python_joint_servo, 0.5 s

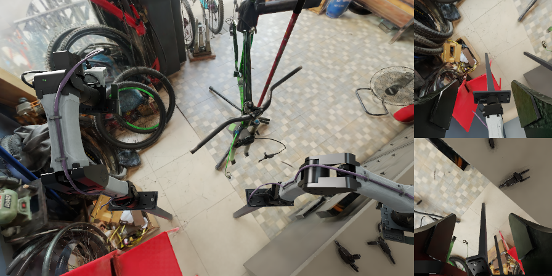R joints -109 88 76 -47 -1 -1, -117 -648 1187, -16 -49 -86, -95 31 0, 87. L joints 11 86 109 -87 6 11, 277 350 1324, 46 -2 -89, -3 -100 1, 87. Camera -138 -6 1908, 45 -3 -89, -3 -100 1
right.servo_j([-1.909, 1.542, 1.335, -0.827, -0.010, -0.018])
right.gripper.move(0.087)
left.servo_j([0.187, 1.499, 1.903, -1.514, 0.107, 0.190])
left.gripper.move(0.087)

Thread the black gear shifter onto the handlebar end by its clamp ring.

right.servo_j([-1.980, 1.554, 1.245, -0.703, -0.002, -0.004])
